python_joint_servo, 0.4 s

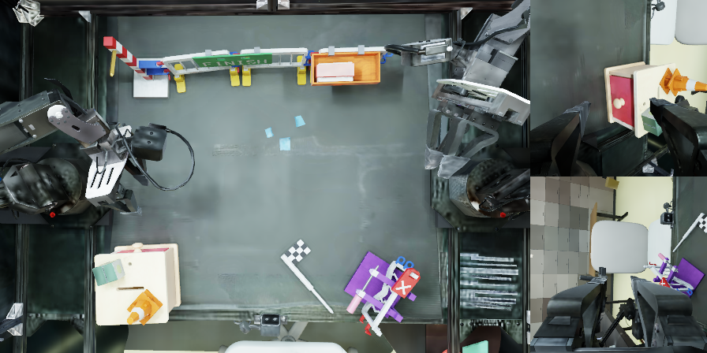R joints -56 -16 19 69 117 -23, 34 -227 374, -86 41 -30, 34 3 -94, 26. L joints 33 -27 41 -41 82 32, -17 242 198, -59 -29 -75, -78 -4 62, 58. Camera 8 -8 853, 2 3 -100, 0 -100 -3
right.servo_j([-0.978, -0.279, 0.332, 1.209, 2.046, -0.405])
right.gripper.move(0.026)
left.servo_j([0.573, -0.478, 0.718, -0.718, 1.438, 0.558])
left.gripper.move(0.058)

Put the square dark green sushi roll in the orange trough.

left.servo_j([0.586, -0.585, 0.859, -0.788, 1.485, 0.914])
left.gripper.move(0.059)
